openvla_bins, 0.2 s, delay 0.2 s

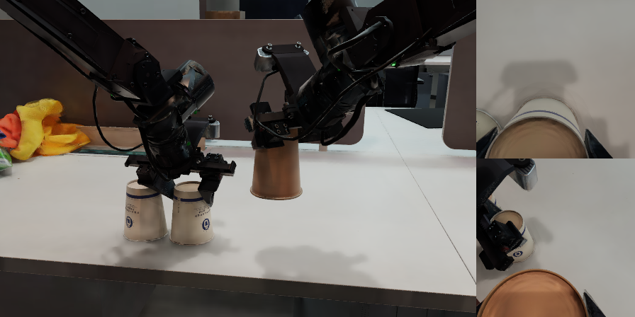R 51 -23 665, -43 39 82, 85 -14 51, 57. L -74 63 777, 19 68 71, 94 9 -33, 56. Camera 339, 0 -96 -27

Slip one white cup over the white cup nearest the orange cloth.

128 128 128 128 128 128 159 129 111 123 128 128 129 159
